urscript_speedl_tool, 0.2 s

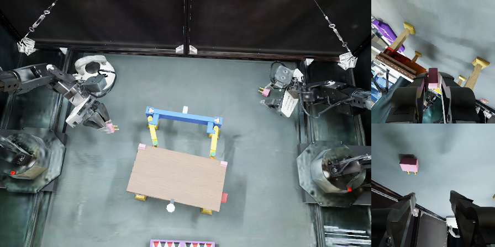R 280 865 421, -59 74 32, -40 8 -91, 47. L -216 805 280, 66 57 -48, 16 52 84, 14. Camera 924, 1 94 35, 100 -1 0

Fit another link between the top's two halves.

speedl(in_tool([0.028, -0.026, -0.002, -0.03, -0.02, 0.05]), a=5) # right
rq_move(64) # right
speedl(in_tool([0.000, 0.000, 0.000, 0.00, 0.00, 0.00]), a=5) # left
rq_move(255) # left
